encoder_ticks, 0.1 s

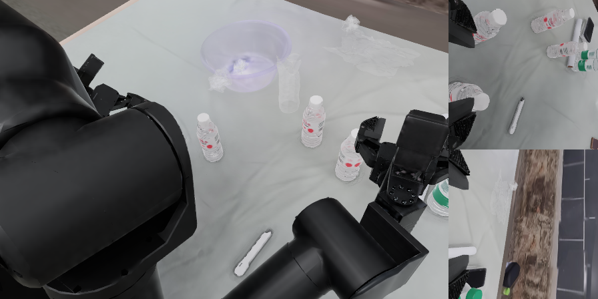R joints 14 -7 -26 -129 -6 36 37, 484 -329 289, 93 27 -25, 28 -96 2, 82. L joints 64 35 8 -165 -6 39 -38, 174 105 227, 38 -63 -68, -87 -50 -2, 67. Camera 16 -397 776, 34 50 -80, 69 -71 -15
2203,1964,1756,578,1979,2453,2467,82,2782,2445,2144,169,1981,2486,1610,67

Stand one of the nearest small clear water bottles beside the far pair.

2203,1964,1756,578,1979,2453,2467,82,2784,2506,2040,168,1925,2487,1644,61
